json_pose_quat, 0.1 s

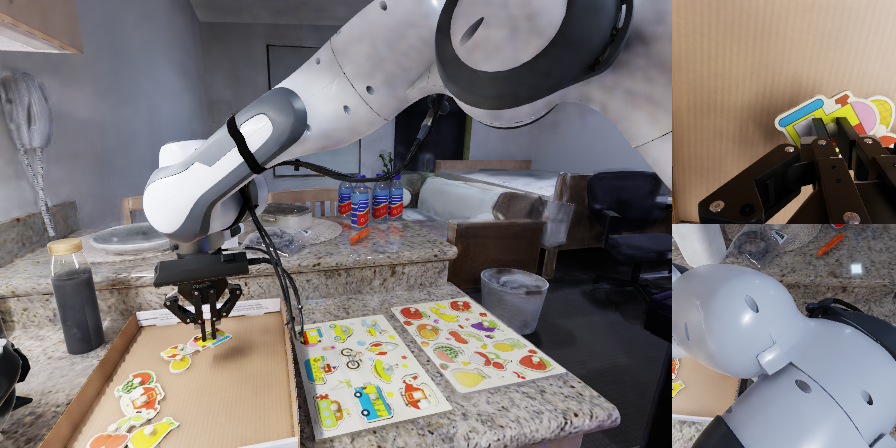R 602 395 68, 3 0 -100, 8 100 1, 12. Camera 10 421 413, 87 -43 -25, -44 -90 0
{"arm": {"position": [0.602, 0.395, 0.068], "rotation": [0.013, 0.040, 0.999, 0.003], "gripper": 0.012}}

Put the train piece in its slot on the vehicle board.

{"arm": {"position": [0.596, 0.394, 0.083], "rotation": [-0.003, 0.040, 0.999, 0.001], "gripper": 0.000}}
